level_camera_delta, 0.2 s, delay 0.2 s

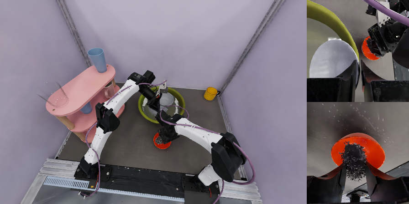R 75 752 296, 4 99 15, 42 12 -90, 37. L 47 624 431, 75 56 -36, -17 -37 -91, 7. Camera 827, 2 79 62, 100 -2 0

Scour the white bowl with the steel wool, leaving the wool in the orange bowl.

R500525500501500500463 L500498501502500500493
